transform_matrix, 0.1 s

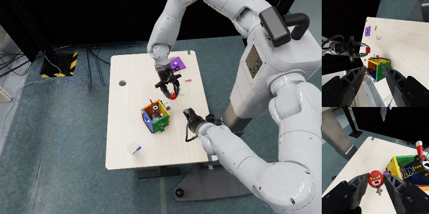R 317 -127 156, -26 55 -79, 92 40 -3, 37. L 278 38 225, 27 -74 -62, -33 53 -78, 41. Camera 428 470 1071, -4 -50 -86, -100 9 0
right matrix: -0.298 0.917 -0.263 0.317 0.736 0.397 0.549 -0.127 0.608 -0.030 -0.793 0.156; gripper: 0.037
left matrix: -0.905 -0.331 0.267 0.278 -0.413 0.534 -0.738 0.038 0.102 -0.778 -0.620 0.225; gripper: 0.041

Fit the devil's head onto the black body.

right matrix: -0.148 0.953 -0.265 0.309 0.742 0.284 0.607 -0.094 0.654 -0.107 -0.749 0.166; gripper: 0.000
left matrix: -0.905 -0.332 0.266 0.278 -0.413 0.535 -0.737 0.038 0.102 -0.777 -0.621 0.225; gripper: 0.042
